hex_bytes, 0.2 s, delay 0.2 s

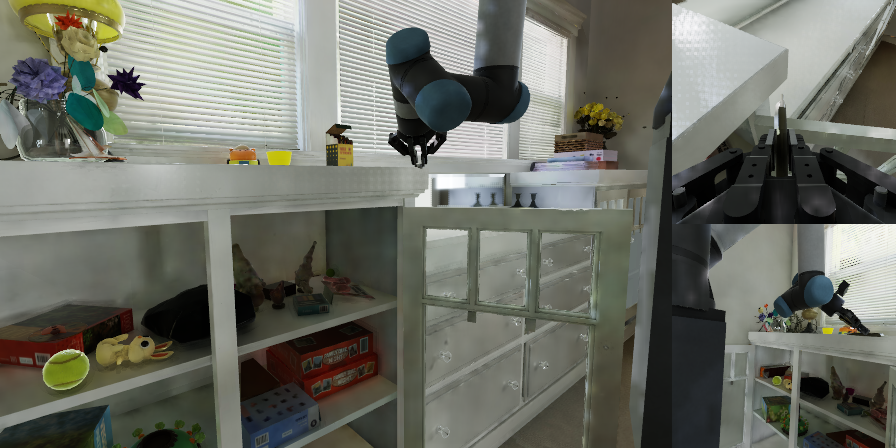R 199 -53 859, 25 63 74, 95 -1 -32, 10. Camera 349, 0 11 99, 100 2 0

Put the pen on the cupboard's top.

9256E59DC82C7FF7F7FFF
